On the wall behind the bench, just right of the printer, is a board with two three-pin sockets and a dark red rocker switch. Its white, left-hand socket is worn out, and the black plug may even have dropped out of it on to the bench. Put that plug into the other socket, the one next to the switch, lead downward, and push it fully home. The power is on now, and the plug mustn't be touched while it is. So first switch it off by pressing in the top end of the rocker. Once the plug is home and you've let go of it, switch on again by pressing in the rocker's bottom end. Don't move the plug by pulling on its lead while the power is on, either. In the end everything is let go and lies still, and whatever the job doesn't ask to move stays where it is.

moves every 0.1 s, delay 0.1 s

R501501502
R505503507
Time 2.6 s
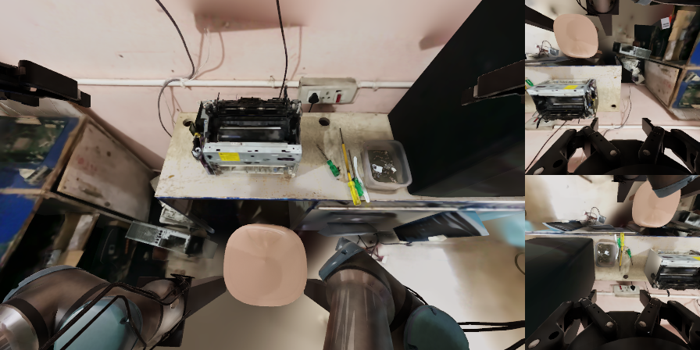C564 R593557308503587550400503501088 L411562313500589546400499502088

R510507516501501499500
R515513527
R520520538502502499500
R523527549502503498500
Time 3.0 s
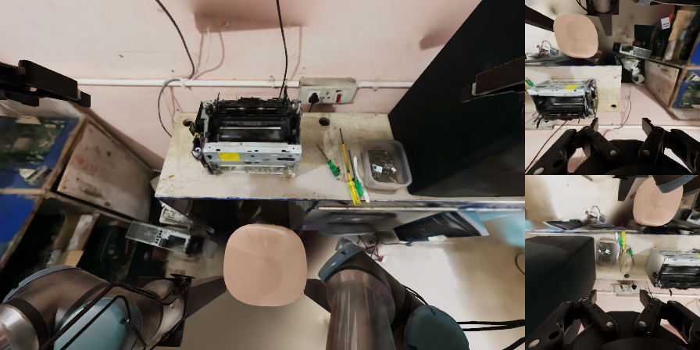C564 R595558311504587550400504501088 L411562313500589546400499502088

R523534559503503498500
R522541568504504498500
R518548574505504498500
R512554578506504498500
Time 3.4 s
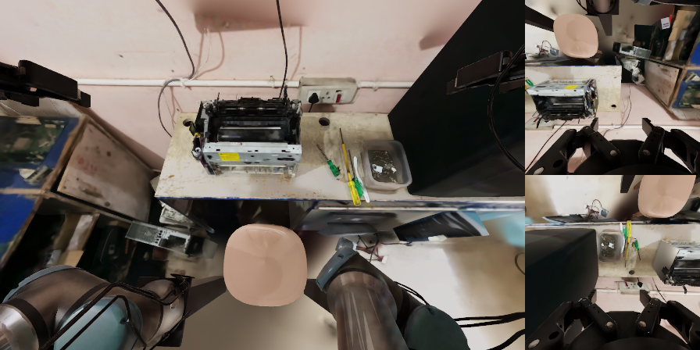C564 R601566325506585552400505504088 L411562313500589546400499502088

R505560580507504499500
R497564579507505499500
R488568577508505500500
R480570572509505500500
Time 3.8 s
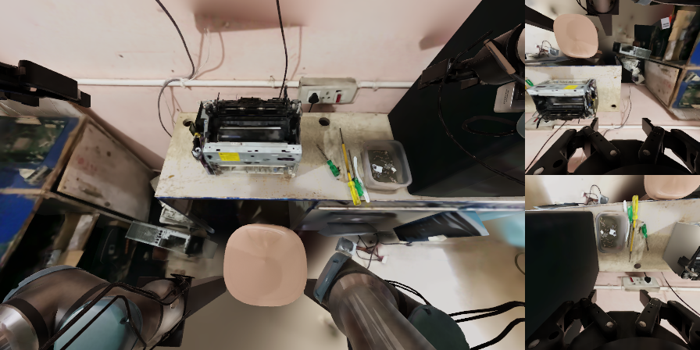C564 R603579344509582556400506508088 L411562313500589546400499502088

R473570565509504501500
R468569557509504501500
R465565549509504502500
R463560541508504502500
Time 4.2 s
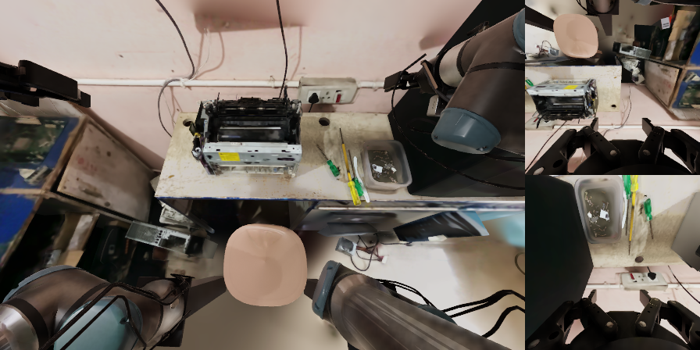C564 R597596360511578562401505512088 L411562313500589546400499502088

R464554533508503502500
R467546525507503502500
R472538518506502502500
R479527512504501501500
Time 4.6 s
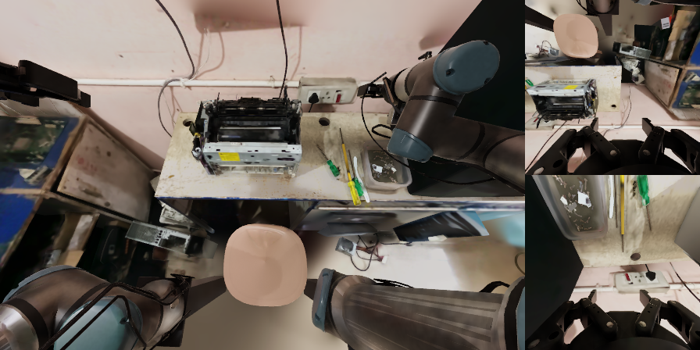C564 R589609369512574566401502515088 L411562313500589546400499502088

R486518507
R492511504
R496506502
R498503501
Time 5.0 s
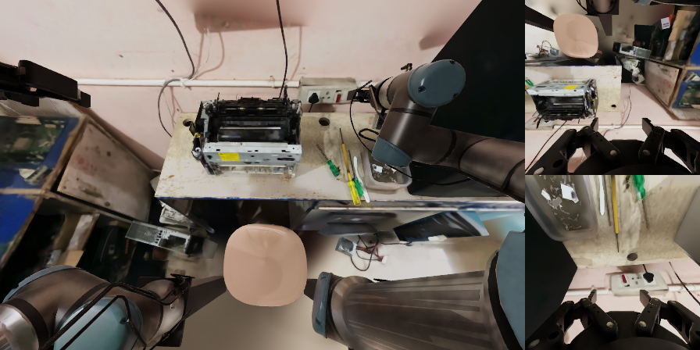C564 R585614371512572568401501515088 L411562313500589546400499502088

R499502500
hold
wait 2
R500504507
R499515525502497501500
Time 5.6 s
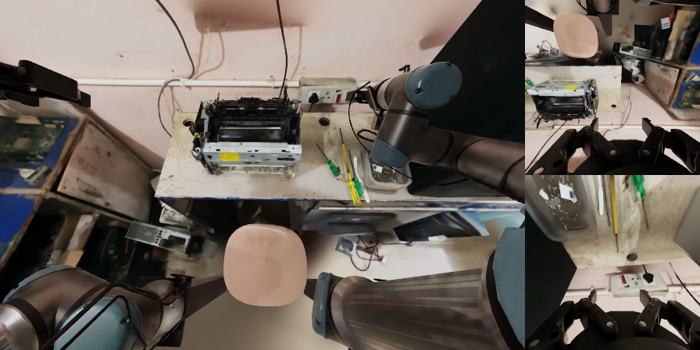C564 R585614371512572568401501515088 L411562313500589546400499502088

R497531548505494501500
R494549568508491500500
R490565578509489500500
R488572576509489500500
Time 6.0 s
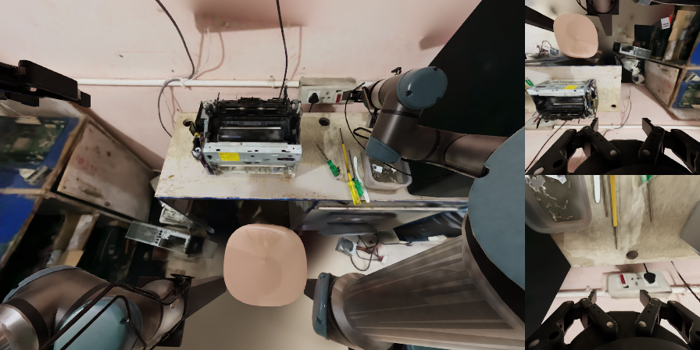C564 R584621380509570571401500512088 L411562313500589546400499502088

R488564561508490500500
R491547541505493500500
R494529524503496500500
R497515513502498500500
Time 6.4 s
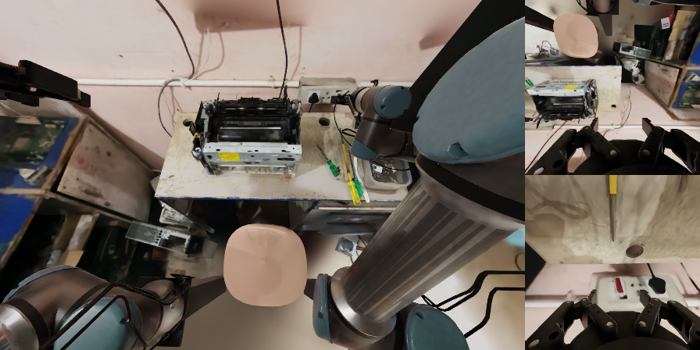C564 R582636396503565576400500504088 L411562313500589546400499502088

R498507506
R499502503
R499500502
hold
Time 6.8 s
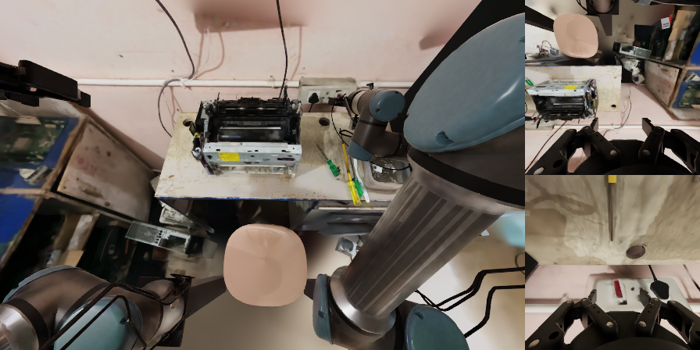C564 R581639398502564576400500503088 L411562313500589546400499502088

hold
hold
hold
hold
R500500500500500500460
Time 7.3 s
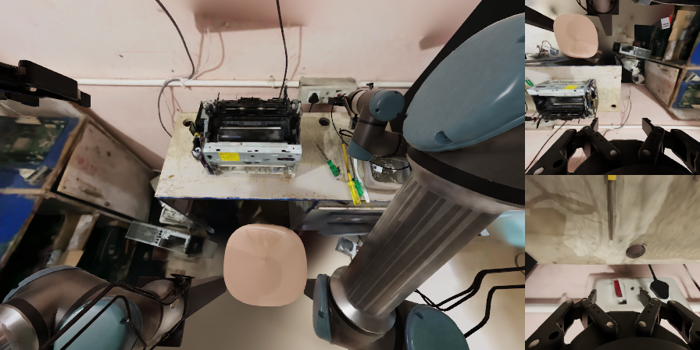C564 R581639398502564577400500503088 L411562313500589546400499502088

R500501501500500500460
R500501502500500500460
R500502503
R500503503500500500460
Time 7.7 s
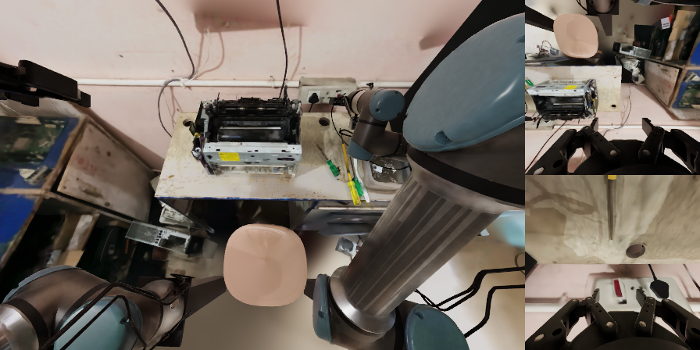C564 R581639398502564577400500503070 L411562313500589546400499502088

R500503503500500500460
R500503504500500500460
R500503504500500500460
R500503504500500500460
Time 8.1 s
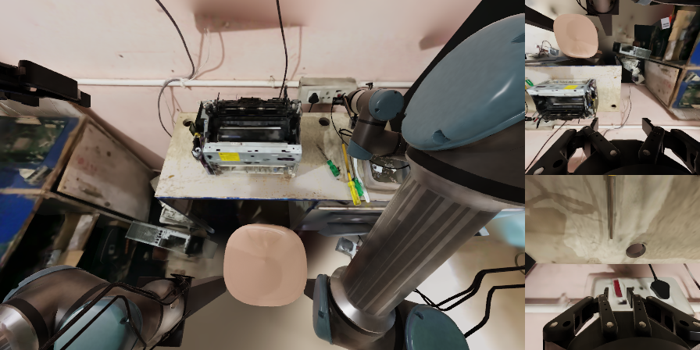C564 R581639399502564577400500503035 L411562313500589546400499502088

R501503504500500500472
R501503504500500500486
R501503503499500500492
R500503503
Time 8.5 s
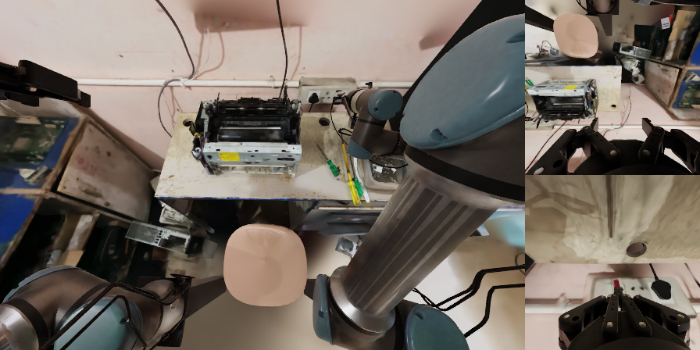C564 R581640400502564577400500502003 L411562313500589546400499502088

R500503503
R500503503
R500503503
R500503504
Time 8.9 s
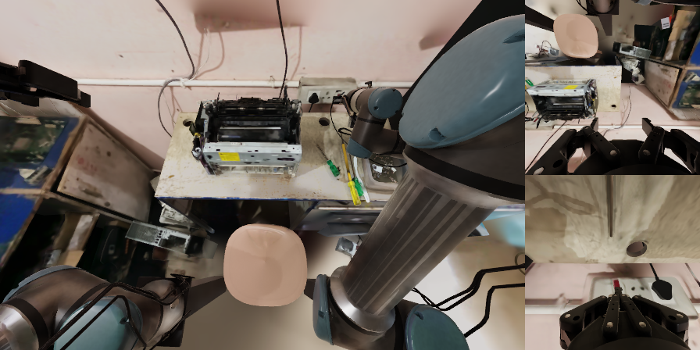C564 R581640401501564576400500502000 L411562313500589546400499502088

R500503504
R500503504
R500503503
R501503503
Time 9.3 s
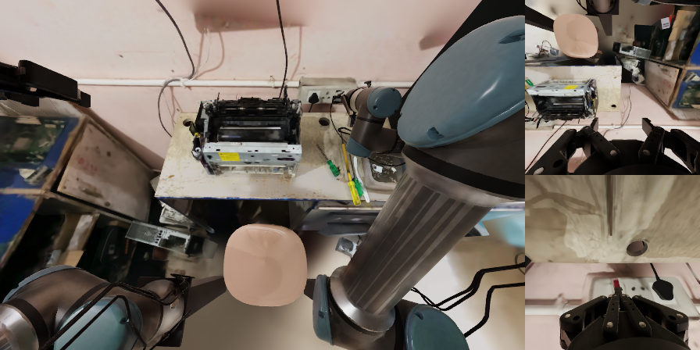C564 R581640402501564576400500502000 L411562313500589546400499502088

R501504503
R501504503
R500504504
R500503504
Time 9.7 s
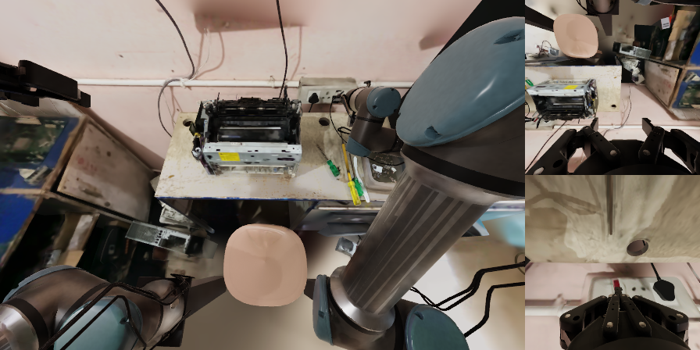C564 R581641403501565576400500502000 L411562313500589546400499502088

R500503504
R500503503
R500503503
R501503503
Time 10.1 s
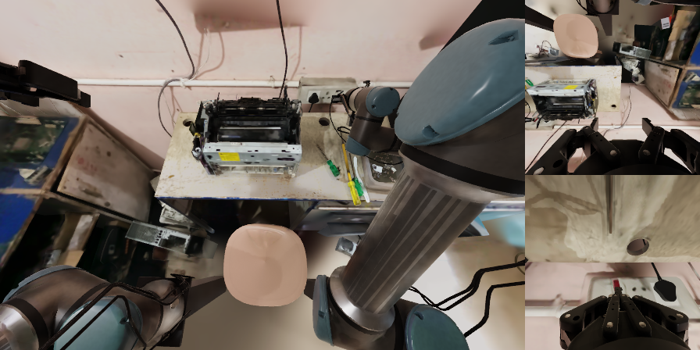C564 R581641404501564576400500502000 L411562313500589546400499502088

R501503502
R501502502
R501502501
R500502501
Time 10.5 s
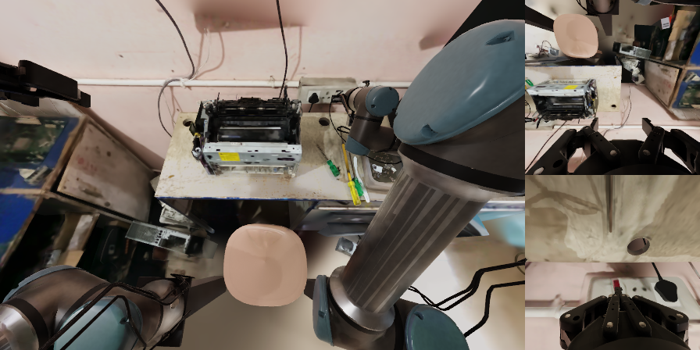C564 R581642404501564576400500502000 L411562313500589546400499502088

R500502501
hold
R500501501
hold
R500500501
hold
R500499501
R500499501
R500500501
R500499502
hold
